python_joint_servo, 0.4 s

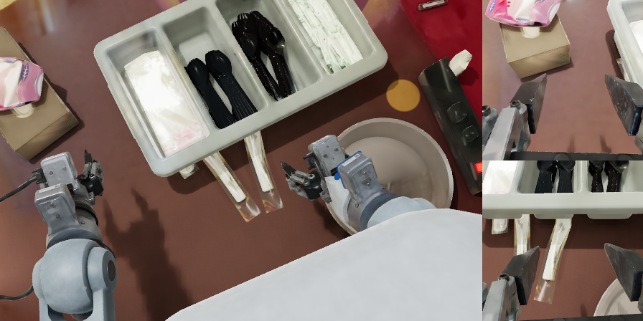R joints -106 73 22 121 14 -32 7, 292 -174 183, 66 14 -74, 15 -99 -4, 62. L joints 84 -75 -19 -112 -19 39 -15, 437 186 206, 74 -4 -68, -7 -100 -1, 53. Camera 102 19 1191, 21 -9 -97, -40 -92 0
right.servo_j([-1.854, 1.275, 0.384, 2.120, 0.241, -0.552, 0.117])
right.gripper.move(0.062)
left.servo_j([1.463, -1.313, -0.337, -1.960, -0.327, 0.686, -0.269])
left.gripper.move(0.053)

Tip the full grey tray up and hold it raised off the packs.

right.servo_j([-1.451, 1.191, 0.024, 1.868, 0.750, -0.722, 0.681])
right.gripper.move(0.060)
left.servo_j([1.036, -1.329, 0.039, -1.689, -0.905, 0.743, -0.895])
left.gripper.move(0.046)
